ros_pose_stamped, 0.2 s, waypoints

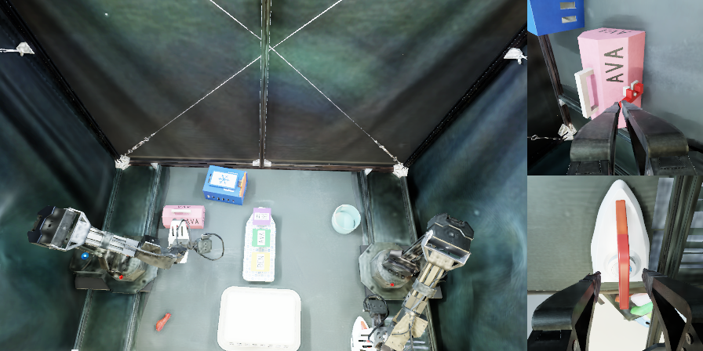R -238 -359 69, -1 0 -100, 0 -100 0, 39. L 113 279 100, 64 1 -77, -77 -1 -64, 0. Camera -220 6 1255, 43 -1 -90, 2 -100 2
right_pose: {position: {x: -0.2379, y: -0.3588, z: 0.0694}, orientation: {x: -1.000, y: 0.001, z: 0.004, w: 0.002}}
right_gripper: {position: 0.0389}
left_pose: {position: {x: 0.1135, y: 0.2786, z: 0.0999}, orientation: {x: -0.668, y: 0.661, z: -0.239, w: 0.246}}
left_gripper: {position: 0.0000}

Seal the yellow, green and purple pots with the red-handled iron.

right_pose: {position: {x: -0.2333, y: -0.3604, z: 0.0653}, orientation: {x: -1.000, y: 0.001, z: -0.001, w: 0.001}}
right_gripper: {position: 0.0244}
left_pose: {position: {x: 0.1133, y: 0.2783, z: 0.0999}, orientation: {x: -0.668, y: 0.660, z: -0.239, w: 0.245}}
